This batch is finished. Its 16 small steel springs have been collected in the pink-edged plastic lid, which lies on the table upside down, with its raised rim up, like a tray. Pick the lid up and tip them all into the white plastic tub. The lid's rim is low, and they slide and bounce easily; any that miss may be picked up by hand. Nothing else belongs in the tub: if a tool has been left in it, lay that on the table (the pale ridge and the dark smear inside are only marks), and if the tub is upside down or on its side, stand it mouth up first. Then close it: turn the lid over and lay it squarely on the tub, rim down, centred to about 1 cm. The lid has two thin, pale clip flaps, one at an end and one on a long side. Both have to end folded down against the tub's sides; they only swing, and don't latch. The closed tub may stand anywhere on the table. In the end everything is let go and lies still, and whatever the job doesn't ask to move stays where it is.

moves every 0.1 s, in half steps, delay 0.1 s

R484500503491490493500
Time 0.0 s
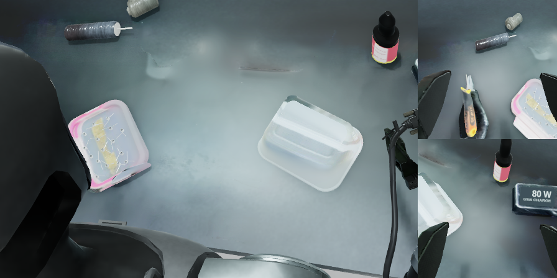C564 R524653313478559578596501527082e508641248 L387638344536562570590497457082e378631281

R468502505482482487500
R455500508477474482500
R451502508475472482500e553462511
R450502506475472482500e558454517
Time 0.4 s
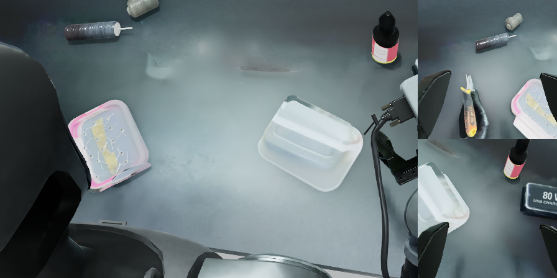C564 R520653314476569569593496537082e512638249 L387638344536562570590497457082e378631281

R446504507473472486500
R442506506474474488500
R448506505473474486500
R452512502471474485500
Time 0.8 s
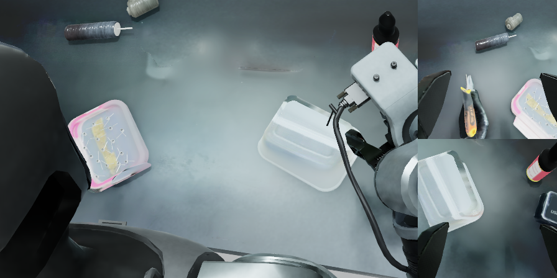C564 R512653316474581553585493553082e521630255 L387638344536562570590497457082e378631281

R454518502471476485500
R455526499471476483500
R457534499471478483500e507460566
R463536498471478483500e500466563
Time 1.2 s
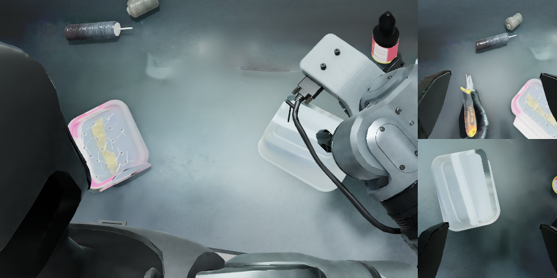C564 R503655318476590536573493567082e524624266 L387638344536562570590497457082e378631281

R466538493471482487500
R475534496478486489500
R488520498487492494500
R490514502491494493500
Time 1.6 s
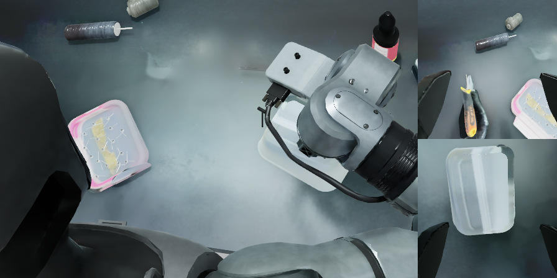C564 R497660317480596520564497577082e523620275 L387638344536562570590497457082e378631281

R489508506493494495500
R487508508493494495500
R491508506493494495500
R489506506493494495500
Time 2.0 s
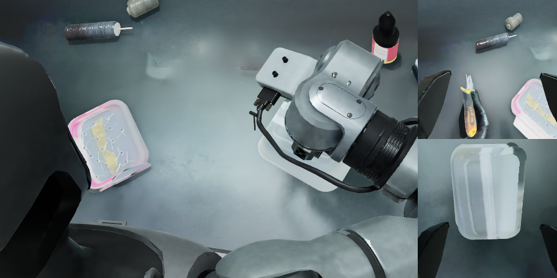C564 R495663317483598514560499580082e522619279 L387638344536562570590497457082e378631281

R489506506493494495500
R489504506495496497500
R495502505
R497496507
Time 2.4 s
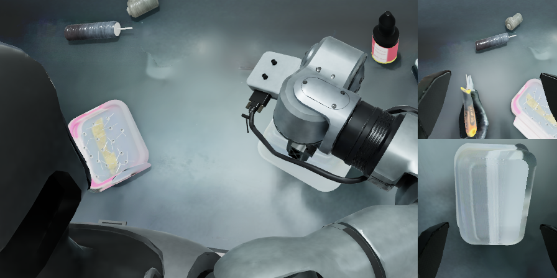C564 R494665317486599509557500582082e520619282 L387638344536562570590497457082e378631281

R499494508
R499492508
R498492511
R497492509
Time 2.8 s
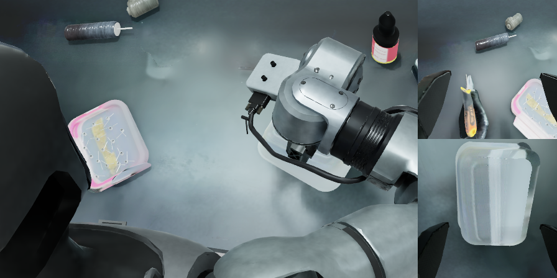C564 R493665317486599509557501582082e520619282 L387638344536562570590497457082e378631281

R499494508
R501496504
R499496504
hold
